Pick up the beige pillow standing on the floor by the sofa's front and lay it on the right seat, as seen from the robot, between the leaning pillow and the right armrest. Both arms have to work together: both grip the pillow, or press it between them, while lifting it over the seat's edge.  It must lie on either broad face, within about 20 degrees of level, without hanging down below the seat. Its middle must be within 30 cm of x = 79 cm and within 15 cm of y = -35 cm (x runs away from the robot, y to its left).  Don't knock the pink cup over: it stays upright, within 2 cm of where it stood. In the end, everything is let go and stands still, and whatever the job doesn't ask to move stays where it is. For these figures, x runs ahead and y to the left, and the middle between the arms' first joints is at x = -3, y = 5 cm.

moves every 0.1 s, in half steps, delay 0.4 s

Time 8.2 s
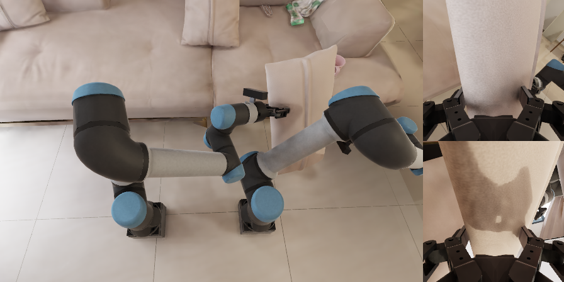C561 R616698384407477528485453413068 L566674383580542543560451437070

hold
R499494502 L501490504
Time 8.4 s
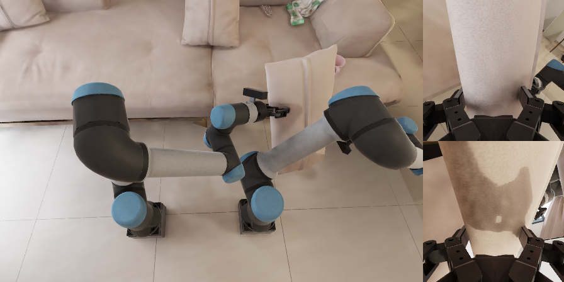C561 R616698384407477528485453413068 L566673383580542543559451437070

R497484503498502499490 L502484507498500499490
R493448513490504499490 L496450528490502499490
R490416522482506496490 L490420545482504498490
R483384536472508496490 L485396573472508496490
R478364550464508494490 L478380592463510495490
R475360563458510493490 L475382612456512493490
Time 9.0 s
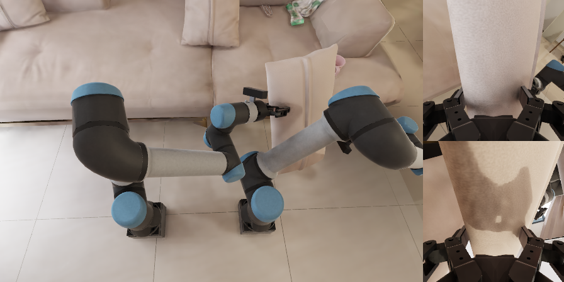C561 R616696384407477529485452414068 L566672384580542542559450437070

R471362575454510492490 L472388626451512493490
R470374585450512493490 L469406640448514492490
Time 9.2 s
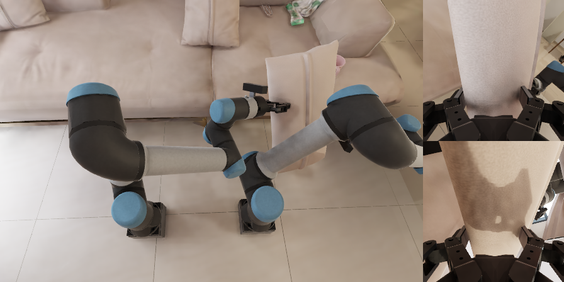C561 R615691385407479531483449416068 L565667387581543540558447438070

R467386592446514491490 L470424649446514491490
R467404599444514491490 L470448655441516492490
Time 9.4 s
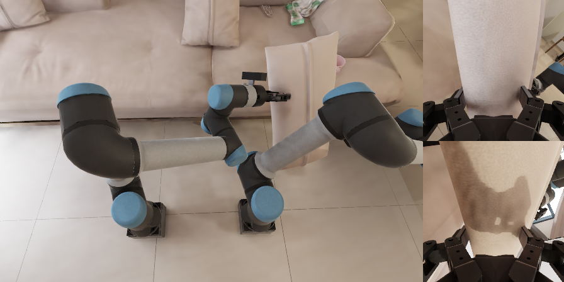C561 R614683388408483535481442421068 L564659393582545535556442442069

R468418603442514490490 L471466659441516492490
R466438607442514490490 L473492660439516491490
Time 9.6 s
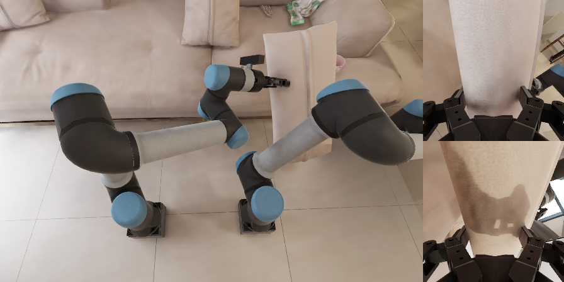C561 R613674393408488538478435427068 L562652401584547528554435446069

R465452611440516489490 L475510661439516491490
R464472612442516490490 L475534659438516490490
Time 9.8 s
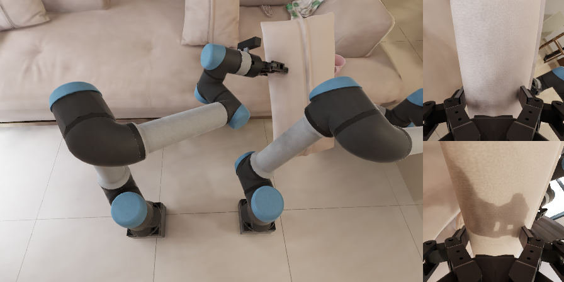C561 R611668398409494542475427436068 L560647411585548521551428453068

R462486612442516490490 L475552654438518489490
R462502607444514491490 L476570644440516489490
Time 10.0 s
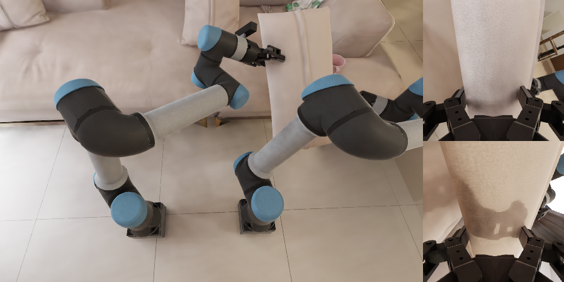C561 R609663404411502545472421446068 L558645420587548512549422460068

R462514601446514491490 L478582632442516490490
R465524587451512493490 L482586610450514491490
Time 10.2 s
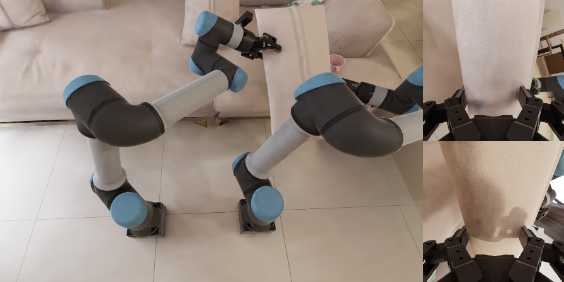C561 R607661411412510547468415458068 L556646430588548504546417469067

R465532575458510493490 L484588592456514493490
R471534558468508495490 L488578568466510494490
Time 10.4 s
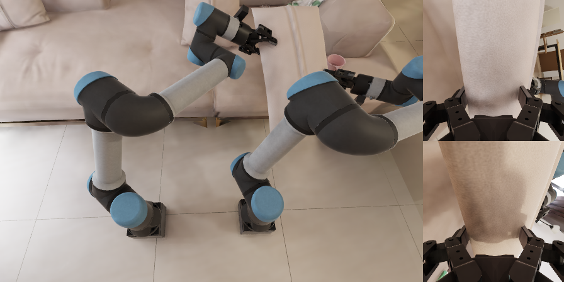C561 R605660417414517548465411469068 L555649440589546495544413478067

R474532544473506497490 L491568550474508495490
R479526529484504498490 L496550530482506496490
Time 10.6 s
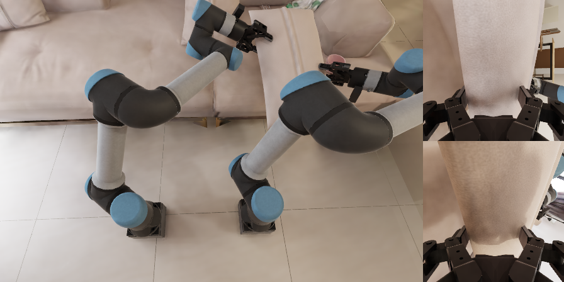C561 R604661423416524548463409480068 L553653448589543487541410487067

R485520518489502500490 L500536517488506498490
R488514511494500500490 L504524506492504499490
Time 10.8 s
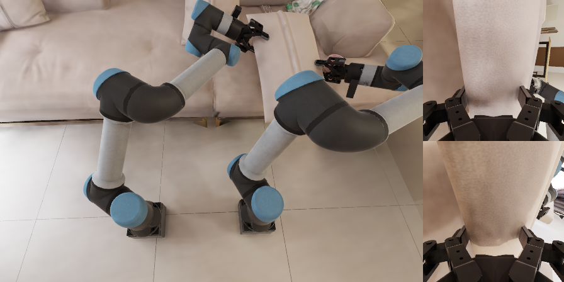C561 R602663427417529548461409489068 L552658454590540482540408494067

R491510507 L506518500496504501490
R492506504 L507514498
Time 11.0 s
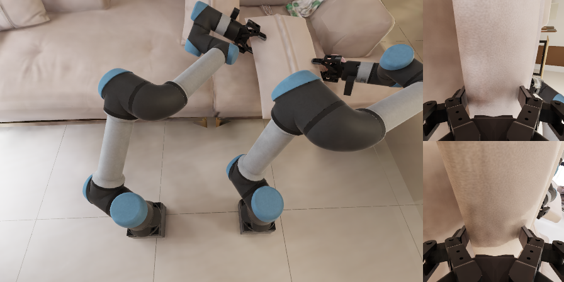C561 R601664429418532548460408494068 L551661457590538479539408498066

R492506504 L508512496
R493506502 L508510494
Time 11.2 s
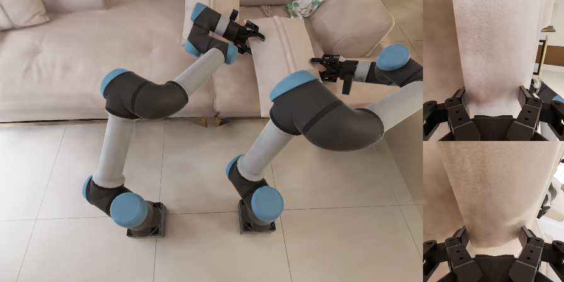C561 R600665430419533548460408496068 L550663458590538478538408500066

R493506502 L508510494
R493504502 L508510494
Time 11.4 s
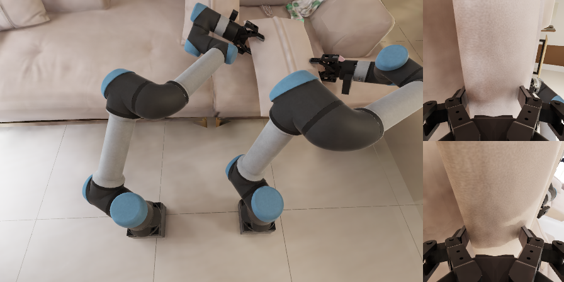C561 R600665430419534548460408496068 L550663458590538477539408500066

R493504502 L508510494
R494504500500498500518 L506510496498502499519
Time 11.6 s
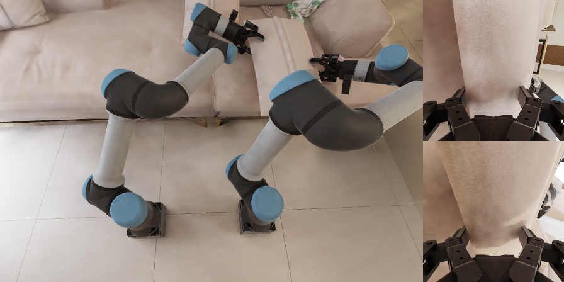C561 R600665431419534548460408497068 L550663458590538477539408500066

R496504499500498500518 L504510495498502499519
R508504490500498500518 L489506494498502499519
R519502481500498500518 L477502492498502499519
